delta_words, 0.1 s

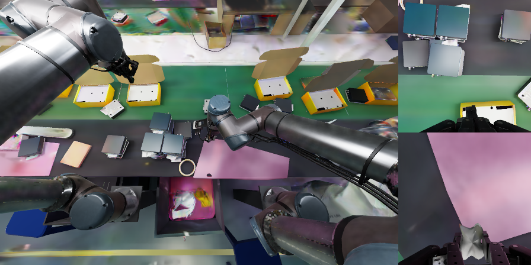R 69 690 255, 0 100 0, -55 0 -83, 30. L -296 440 425, 1 100 0, -100 1 0, 0. Camera 753, 0 93 37, 100 0 0

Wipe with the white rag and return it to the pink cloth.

R left 11 up 5 away 96 ccw 16 close 30 L right 0
